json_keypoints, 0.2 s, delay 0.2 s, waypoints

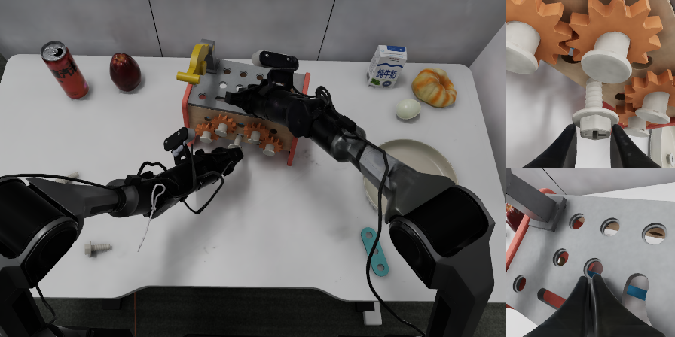R 471 9 168, 61 50 -62, 24 -86 -46, 0. L 369 28 90, 62 -59 -52, 4 -63 77, 21. Camera -2 -5 851, 41 -1 -91, 3 -100 3
{"right": {"points": [397.9, -51.0, 242.6, 468.1, 17.5, 172.8, 473.0, 0.4, 163.7]}, "left": {"points": [295.5, 99.1, 151.6, 370.3, 14.6, 105.7, 368.6, 40.8, 73.6]}}

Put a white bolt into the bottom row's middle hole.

{"right": {"points": [394.2, -49.6, 236.2, 460.5, 19.1, 162.8, 465.2, 1.9, 153.7]}, "left": {"points": [300.0, 97.4, 155.5, 375.8, 19.7, 103.4, 375.2, 32.1, 87.8]}}
